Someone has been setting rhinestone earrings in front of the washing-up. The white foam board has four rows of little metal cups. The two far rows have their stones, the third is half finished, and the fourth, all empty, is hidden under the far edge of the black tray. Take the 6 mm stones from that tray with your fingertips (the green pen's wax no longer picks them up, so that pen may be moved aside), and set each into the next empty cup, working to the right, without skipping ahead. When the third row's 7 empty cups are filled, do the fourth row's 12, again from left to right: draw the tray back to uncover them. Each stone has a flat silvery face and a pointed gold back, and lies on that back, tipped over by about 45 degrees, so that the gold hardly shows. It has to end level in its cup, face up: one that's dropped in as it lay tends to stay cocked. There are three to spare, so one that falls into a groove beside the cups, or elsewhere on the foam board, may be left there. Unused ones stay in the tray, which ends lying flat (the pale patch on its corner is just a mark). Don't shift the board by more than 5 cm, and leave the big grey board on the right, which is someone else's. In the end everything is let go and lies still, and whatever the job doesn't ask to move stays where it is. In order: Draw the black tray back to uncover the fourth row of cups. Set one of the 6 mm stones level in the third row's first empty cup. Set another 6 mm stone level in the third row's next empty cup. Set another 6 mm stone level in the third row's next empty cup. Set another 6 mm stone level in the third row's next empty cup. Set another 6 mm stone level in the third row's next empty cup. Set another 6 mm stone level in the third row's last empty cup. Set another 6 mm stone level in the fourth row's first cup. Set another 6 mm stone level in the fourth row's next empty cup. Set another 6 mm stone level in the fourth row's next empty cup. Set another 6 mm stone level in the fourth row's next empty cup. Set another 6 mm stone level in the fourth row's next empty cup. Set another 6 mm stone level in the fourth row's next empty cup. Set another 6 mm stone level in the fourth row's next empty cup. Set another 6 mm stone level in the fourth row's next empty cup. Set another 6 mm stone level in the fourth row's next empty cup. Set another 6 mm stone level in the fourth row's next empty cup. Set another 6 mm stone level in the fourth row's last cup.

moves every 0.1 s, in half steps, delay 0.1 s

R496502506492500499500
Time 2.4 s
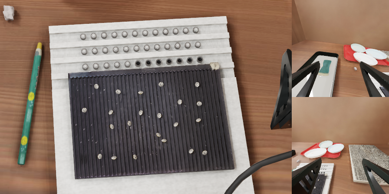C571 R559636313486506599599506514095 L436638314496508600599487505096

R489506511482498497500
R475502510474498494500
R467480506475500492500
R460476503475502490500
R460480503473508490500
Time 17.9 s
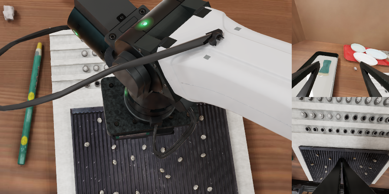C571 R512676302499600497599502513004 L436638314496508600599487505096

R499468512528512504500
R498456524538516505500
R500450554548520504500
R504452577550522502500
R509466587550522498500
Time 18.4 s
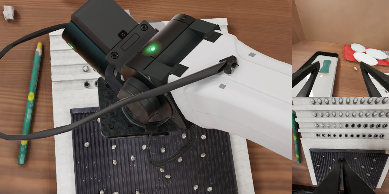C571 R509673305495599514600504507004 L436638314496508600599487505096

R512476581546522495500
R517482563536518495500
R520494550531516492500
R519506542527514492500
R517512537523514492500
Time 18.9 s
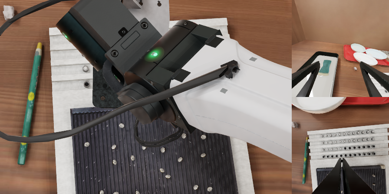C571 R508671318495592539600506500004 L436638314496508600599487506096

R520512532519514491500
R518508527517512493500
R516502521515510493500
R515504517515510493500
R513508513517510493500
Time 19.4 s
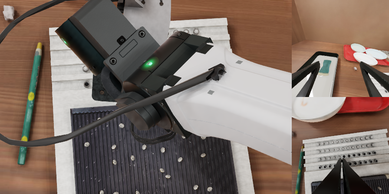C571 R509674322499588547600504495004 L436638314496508600599487506096

R513510509519510493500
R514510507517510493500
R514504507513508493500
R513498509508508495500
R511494509508506495500
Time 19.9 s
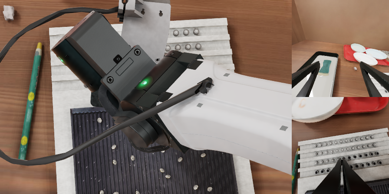C571 R509676323501584554600504492004 L436638314496508600599487506096

R509492509506506496500
R510494507506504496500
R510494507506504496500
R508494507504504496500
R504494504
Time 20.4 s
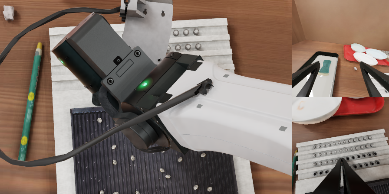C571 R510676323503583555600503491004 L436638314496508600599487506096

R502496504
R500496502
hold
hold
hold
R496498502
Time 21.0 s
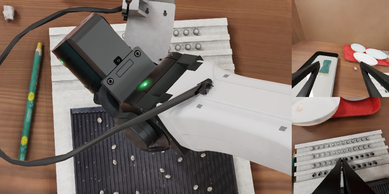C571 R511676324505583556599502489004 L436638314496508600599487506096

R496498502
R496498502
R496498502
R496498502
R496498502
R496498502
R496498502
R496498502
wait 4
R500500500500498500514
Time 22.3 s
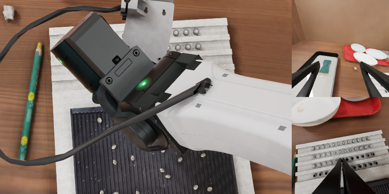C571 R511676324504583556599502489004 L436638314496508600599487506096

R500500500500498500510
hold
hold
hold
hold
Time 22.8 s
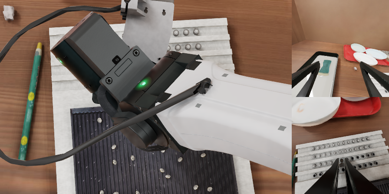C571 R511676324504583556599502490014 L436638314496508600599487506096

hold
R500488498502504500500
R500476496504508500500
R494464479508514501500
R484450469516520503500
R478450450519524507500
R478454446523526510500
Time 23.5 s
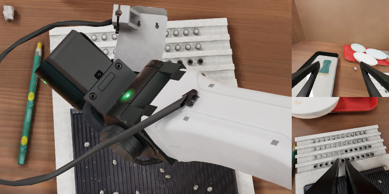C571 R510674317510583555599496488014 L436638314496508600599487506096

R483460455523526512500
R487466465521526512500
R488472471519526511500
R488478475517522511500
R490486479515520509500
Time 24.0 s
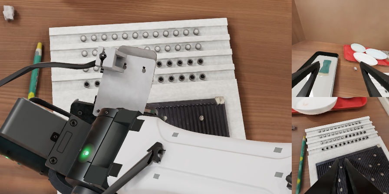C571 R506671306514579559598498479014 L436638314496508600599487506096

R495492484514518507500
R497494488512514505500
R498492494510512505500
R498496496510512503500
R498500496510512501500
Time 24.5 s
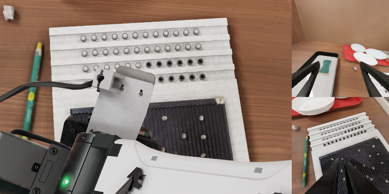C571 R504670301516577561596502473014 L436638314496508600599487506096

R498504494510512499500
R498502494510512501500
R498498500510510503500
R500494504510508503500
R502492506508506501500
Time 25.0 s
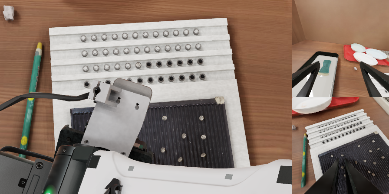C571 R504672299519576562595502469014 L436638314496508600599487506096

R502492506508504499500
R502494506506502498500
R502494504506502498500
R502494504
R502496502
